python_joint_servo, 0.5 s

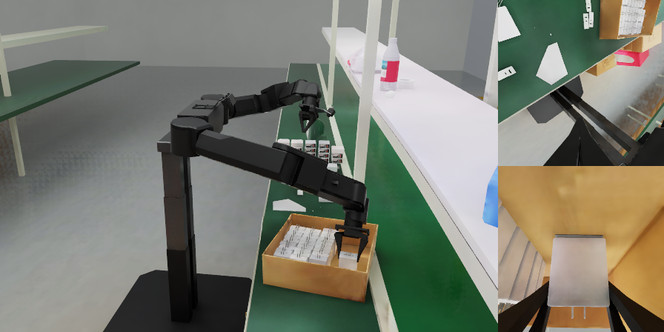R joints -87 29 118 -46 -70 56 79, 650 -369 59, -11 -55 -83, 98 -19 0, 53. L joints 85 -55 -64 109 126 45 -86, 485 184 303, -17 -58 -80, -20 -77 61, 0. Torso joints 117. Base. Camera 531 -1638 807, -14 93 -34, 99 15 0
right.servo_j([-1.510, 0.500, 2.068, -0.807, -1.214, 0.982, 1.374])
right.gripper.move(0.053)
left.servo_j([1.486, -0.960, -1.112, 1.905, 2.203, 0.778, -1.501])
left.gripper.move(0.000)
torso.move(0.117)
base.move(0.000, 0.000, 0.000)

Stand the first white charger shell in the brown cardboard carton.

right.servo_j([-1.495, 0.482, 2.071, -0.800, -1.229, 0.997, 1.365])
right.gripper.move(0.073)
